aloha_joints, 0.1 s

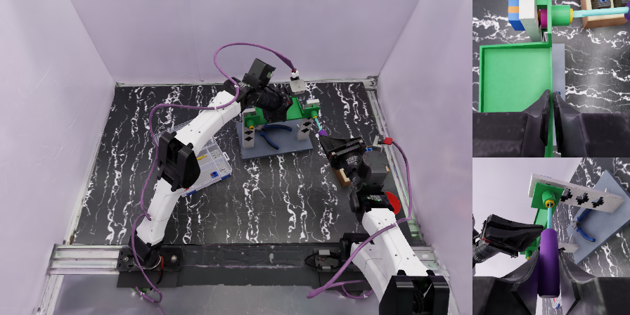R joints -1 45 19 18 -12 70, 309 -237 206, 97 20 -15, -7 -34 -94, 22. L joints -39 135 138 -47 30 29, 413 -123 192, 15 -78 -61, -99 -17 -3, 3. Camera -186 13 939, 51 2 -86, 1 -100 -2
[-0.688, 2.360, 2.403, -0.827, 0.524, 0.507, 0.03, -0.009, 0.783, 0.325, 0.309, -0.214, 1.230, 0.25]

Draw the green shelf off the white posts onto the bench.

[-0.689, 2.355, 2.400, -0.822, 0.519, 0.507, 0.00, 0.021, 0.780, 0.360, 0.252, -0.181, 1.002, 0.00]
